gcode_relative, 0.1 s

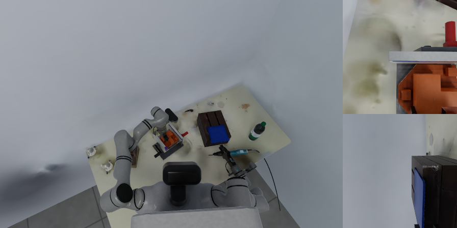R 344 -320 108, 92 40 1, 1 1 -100, 26. L 413 54 143, 7 -7 -100, -81 -58 -2, 37. Camera -146 48 1287, 54 -4 -84, -4 -100 2

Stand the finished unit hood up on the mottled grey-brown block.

T1 G91 G1 X-2.3 Y-0.9 Z0.3 A0.0 B0.0 C0.0 S25.6
T2 G91 G1 X0.0 Y0.0 Z0.0 A0.0 B0.0 C0.0 S0.0
